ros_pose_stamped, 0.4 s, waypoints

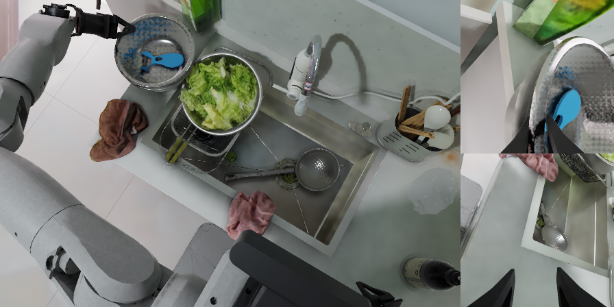R 209 -245 148, 31 71 -63, 79 17 59, 37. L 548 670 111, 56 -61 -56, -16 -74 65, 14. Camera 142 88 1202, 20 11 -97, 50 -87 0
right_pose: {position: {x: 0.2092, y: -0.2452, z: 0.1477}, orientation: {x: -0.482, y: -0.762, z: -0.427, w: 0.066}}
right_gripper: {position: 0.0375}
left_pose: {position: {x: 0.5481, y: 0.6699, z: 0.1115}, orientation: {x: 0.882, y: 0.034, z: 0.305, w: 0.359}}
left_gripper: {position: 0.0141}

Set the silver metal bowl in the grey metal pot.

right_pose: {position: {x: 0.2107, y: -0.2415, z: 0.1485}, orientation: {x: -0.482, y: -0.762, z: -0.428, w: 0.066}}
right_gripper: {position: 0.0377}
left_pose: {position: {x: 0.5469, y: 0.6708, z: 0.1083}, orientation: {x: 0.883, y: 0.034, z: 0.303, w: 0.357}}
left_gripper: {position: 0.0293}
